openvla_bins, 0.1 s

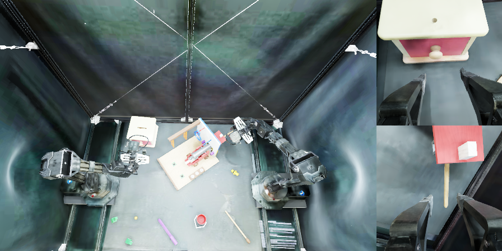R 257 50 1234, -42 27 87, -51 -86 2, 34. L -277 142 1216, 6 -39 92, 100 7 -3, 47. Camera 1248, 2 -44 -90

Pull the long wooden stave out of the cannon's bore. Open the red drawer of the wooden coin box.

128 128 128 129 128 127 136 128 128 128 127 128 127 188
